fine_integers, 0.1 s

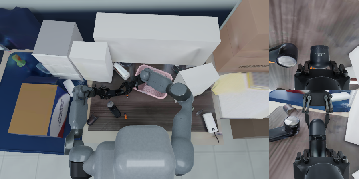R 503 92 31, -18 67 -72, 96 27 1, 55. L 482 167 48, 17 -61 -78, 96 26 0, 58. Camera 56 -16 1384, 32 -1 -95, -1 -100 0
50278,9221,3098,-14893,-19741,-6084,5528,48206,16705,4808,15432,20227,-5482,5780

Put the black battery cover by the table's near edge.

50266,9213,3094,-14894,-19732,-6080,1512,48212,16702,4814,15417,20246,-5494,1748
